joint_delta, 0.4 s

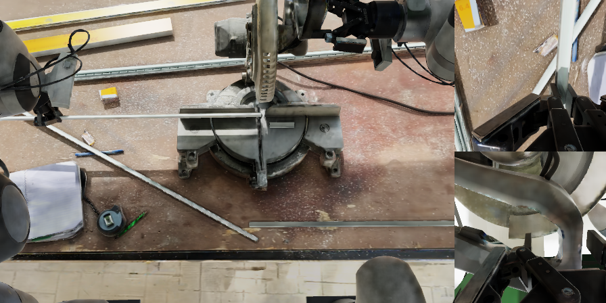R joints 99 -70 -88 -112 22 121 -96, 590 -196 418, 2 100 -1, -100 2 0, 65. L joints 9 8 4 -128 -1 136 -76, 522 427 143, -1 -1 -100, -100 0 1, 12. Camera 29 -13 1097, 38 0 -93, -2 -100 0

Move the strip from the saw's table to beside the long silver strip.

R499496503497498501502499 L501497500498497501507488
